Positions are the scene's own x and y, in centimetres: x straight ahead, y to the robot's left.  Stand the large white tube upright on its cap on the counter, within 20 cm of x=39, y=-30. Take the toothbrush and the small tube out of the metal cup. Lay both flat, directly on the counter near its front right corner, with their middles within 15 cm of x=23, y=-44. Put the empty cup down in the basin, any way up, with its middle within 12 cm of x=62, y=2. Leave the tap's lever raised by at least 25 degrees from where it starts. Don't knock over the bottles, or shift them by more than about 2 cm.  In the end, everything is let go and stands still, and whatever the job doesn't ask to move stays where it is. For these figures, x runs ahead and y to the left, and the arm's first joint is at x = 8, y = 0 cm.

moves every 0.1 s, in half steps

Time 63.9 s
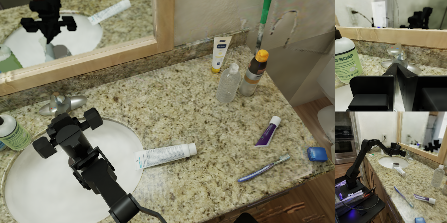C559 R417668346440519578579501561000

R494496506
R494498506
R495498508
R495498508
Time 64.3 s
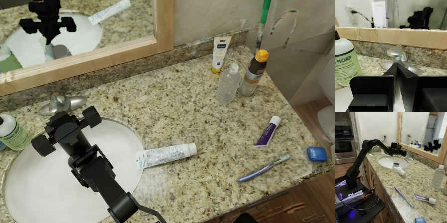C559 R416668348440519578579501561000

R495500508
R497498508
R494498506
R494496506
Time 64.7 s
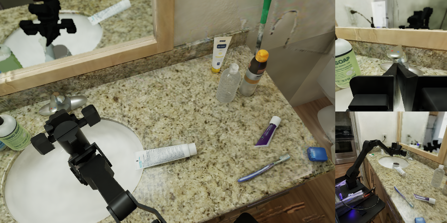C559 R415668349440519578579501561000

R496496504
hold
hold
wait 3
R497484508502500502500
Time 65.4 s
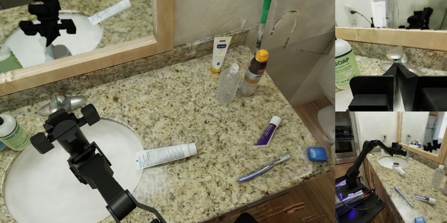C559 R414668350440519578579501561000

R495466516
R492460521
R492462523502500502500
R492460527
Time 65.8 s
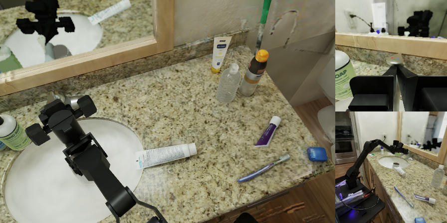C559 R413662353440518578579501561000

R492464527
R490470527
R490472527
R495482516
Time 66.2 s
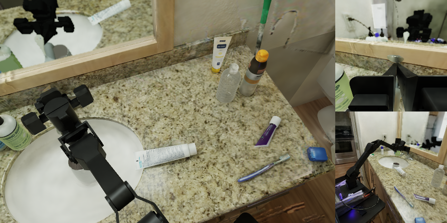C559 R410657359440518578579501561000

R500488506
R500494500
R500492500
R500494500
R500492500
R500494500
hold
R500496500
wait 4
R507498489
R515502481
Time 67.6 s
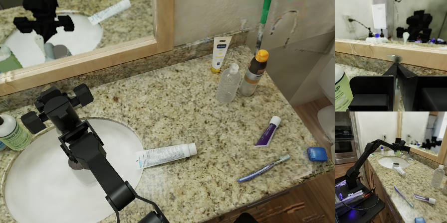C559 R411656359439518578579501561000

R520500476
R517506481498500498500
R517512483496498494514
R523512482495498490508
